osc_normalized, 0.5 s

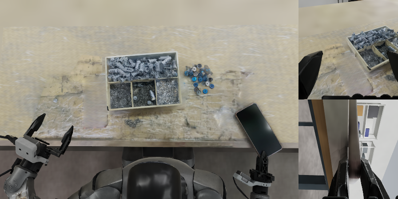R 66 -369 10, 99 -12 -1, 1 1 100, 13. L 164 277 227, 88 -37 -29, -38 -93 3, 82. Camera 151 4 860, 13 3 -99, 1 -100 -3

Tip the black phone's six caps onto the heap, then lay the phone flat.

[0.002, 0.002, -0.016, 0.000, 0.000, 0.000, 1.00, 0.000, 0.000, 0.000, 0.000, 0.000, 0.000, -1.00]
